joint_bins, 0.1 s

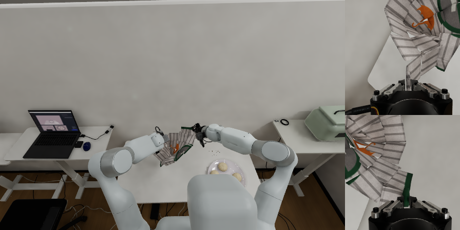R joints 66 63 -111 88 43 -10 -15, 706 -66 400, 67 35 -65, 59 28 76, 12. L joints -84 -74 130 -102 -111 36 2, 565 217 348, 40 16 -90, -75 -51 -42, 12. Camera -82 76 1356, 70 0 -72, -2 -100 -2

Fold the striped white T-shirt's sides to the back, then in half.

126 128 127 128 126 130 129 0 128 128 129 122 115 125 120 0
